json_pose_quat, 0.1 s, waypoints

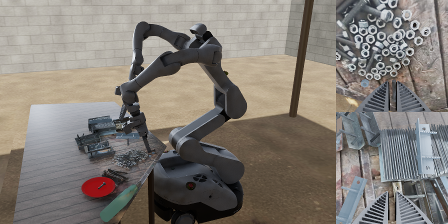R 492 -160 98, 34 -1 -94, -4 -100 0, 12. L 405 205 18, -29 5 -95, -16 -99 0, 13. Base. Camera 840 1793 854, -31 -89 -34, -94 33 0
{"right": {"position": [0.492, -0.160, 0.098], "rotation": [0.001, 0.985, -0.020, 0.174], "gripper": 0.012}, "left": {"position": [0.405, 0.205, 0.018], "rotation": [0.012, -0.986, 0.077, 0.150], "gripper": 0.013}, "base": [0.000, 0.000, 0.000]}

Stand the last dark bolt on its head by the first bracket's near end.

{"right": {"rotation": [0.003, 0.985, -0.020, 0.169], "gripper": 0.013}, "left": {"rotation": [0.010, -0.985, 0.076, 0.153], "gripper": 0.014}}
